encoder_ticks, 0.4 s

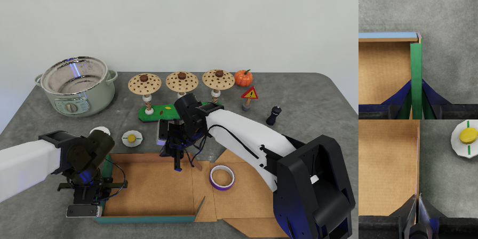R joints 29 126 101 -43 -30 -57, 402 17 54, 1 60 -80, 100 1 2, 2. L joints -24 100 66 -57 -1 156, 276 183 32, -4 2 -100, -1 100 3, 8. Camera 73 -34 605, 65 0 -76, 0 -100 0
2382,3482,3193,1564,1702,1400,2,1774,3187,2802,1397,2033,3818,8

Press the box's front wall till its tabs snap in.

2382,3482,3189,1534,1709,1390,42,1775,3188,2804,1426,2040,3820,0
